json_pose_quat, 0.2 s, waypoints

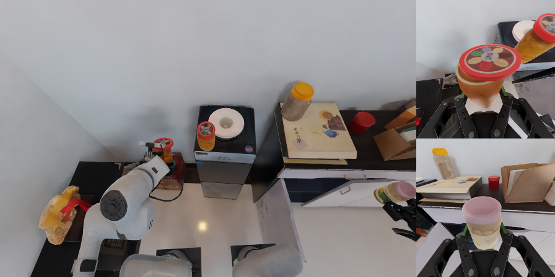R 233 -746 520, 95 10 -30, 10 -100 -3, 72. L 389 175 610, 66 -11 -75, -16 -99 0, 75. Camera 75 -20 1305, 51 1 -86, -4 -100 -4
{"right": {"position": [0.233, -0.746, 0.520], "rotation": [0.038, -0.807, -0.031, -0.588], "gripper": 0.072}, "left": {"position": [0.389, 0.175, 0.610], "rotation": [0.028, 0.932, -0.075, 0.354], "gripper": 0.075}}

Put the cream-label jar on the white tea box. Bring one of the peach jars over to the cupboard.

{"right": {"position": [0.242, -0.755, 0.557], "rotation": [0.028, -0.787, -0.025, -0.616], "gripper": 0.031}, "left": {"position": [0.389, 0.175, 0.611], "gripper": 0.034}}
